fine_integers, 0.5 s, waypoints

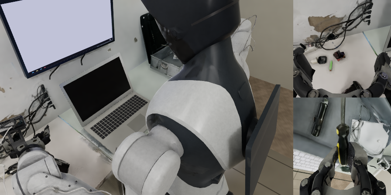R 436 -683 156, 36 -10 -93, 57 -76 31, 19. L 459 346 221, 93 -24 -28, -26 -97 -2, 120. Camera -137 415 786, 46 -58 -67, -78 -62 0
43557,-68326,15625,27163,9651,4539,1884,45917,34595,22078,23810,-3318,17918,12020

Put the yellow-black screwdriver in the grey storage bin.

43895,-69885,9307,27111,9592,4375,0,45917,34595,22078,23810,-3318,17918,12020
